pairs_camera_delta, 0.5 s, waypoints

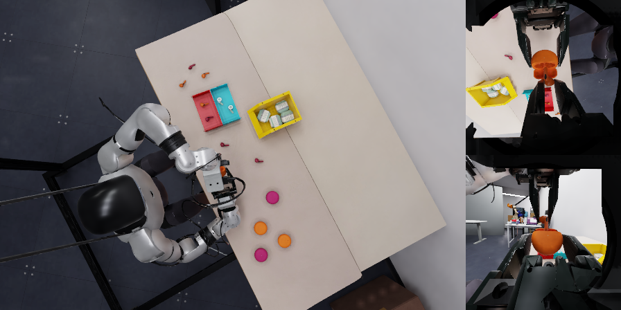R -45 58 922, -25 -95 -18, 97 -25 -2, 49. L -60 29 889, 7 13 99, -98 20 4, 16. Camera 1077, 0 -8 -100

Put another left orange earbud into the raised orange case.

R: position x=+0 y=+0 z=+0 grip=-43 | L: position x=+1 y=+10 z=+2 rotation rx=-0.7 ry=-0.3 rz=-0.1 grip=-6
